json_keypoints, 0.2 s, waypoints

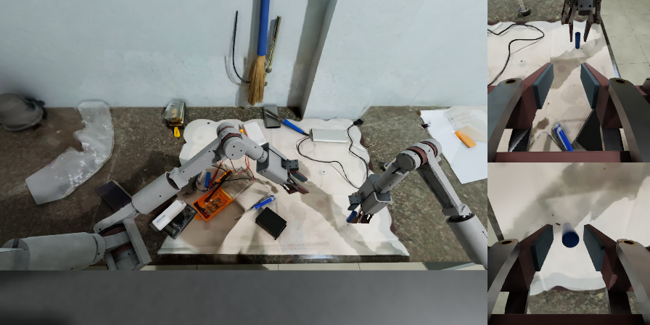R 405 -372 53, -2 0 -100, 100 -7 -2, 38. L 454 -183 174, -5 -70 -71, -100 7 1, 34. Base. Head 0 56. Camera 116 1 806, 55 0 -83, 0 -100 0
{"right": {"points": [407.4, -372.8, 172.8, 376.0, -370.5, 53.4, 433.7, -374.3, 52.2]}, "left": {"points": [460.7, -98.4, 258.6, 427.1, -181.0, 173.9, 481.4, -184.8, 173.5]}, "base": [0.0, 0.0, 0.000], "head": [0.000, 0.979]}

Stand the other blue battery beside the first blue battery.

{"right": {"points": [407.2, -372.9, 172.9, 374.5, -370.6, 53.6, 434.8, -374.5, 52.3]}, "left": {"points": [460.8, -98.3, 258.4, 426.8, -180.9, 173.7, 481.6, -184.7, 173.2]}, "head": [0.000, 0.977]}
